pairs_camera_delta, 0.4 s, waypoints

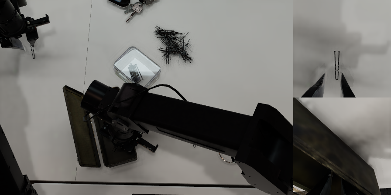R -67 99 825, -17 37 91, 84 54 -6, 14. L -319 -139 926, 6 35 93, 95 -30 5, 23. Camera 844, -5 -32 -95

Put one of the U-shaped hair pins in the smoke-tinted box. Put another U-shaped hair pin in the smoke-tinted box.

R: position x=+29 y=-21 z=-49 rotation rx=+0.7 ry=+4.0 rz=+8.4 | L: position x=+3 y=+5 z=+16 rotation rx=+0.7 ry=+0.2 rz=+1.4 grip=+1
